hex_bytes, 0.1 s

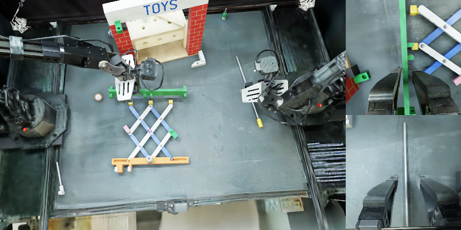R 269 774 377, -14 72 68, 98 0 21, 29. L -126 752 344, 32 95 0, 1 0 -100, 9. Camera 818, -1 95 32, 100 1 0

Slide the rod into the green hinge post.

8008008008008008008527F37FF81C800800800FFF
